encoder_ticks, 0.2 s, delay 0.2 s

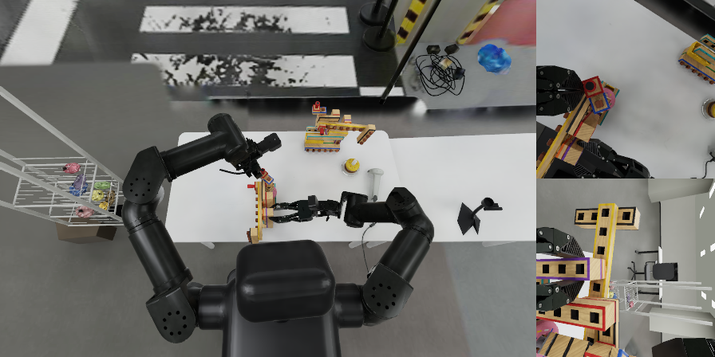R joints -82 -43 140 -93 -59 -43 17, 327 10 222, 0 97 -25, 100 0 -1, 31. L joints -116 27 -107 -93 107 69 1, 461 60 342, 11 -19 -98, -88 -47 0, 0. Camera 47 22 1337, 37 0 -93, -2 -100 -1
1117,1557,3637,991,1374,1555,2244,31,732,2359,830,990,3265,2838,2054,0

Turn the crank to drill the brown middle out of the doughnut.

1117,1557,3637,991,1374,1555,2244,0,739,2314,826,1052,3222,2835,2001,0
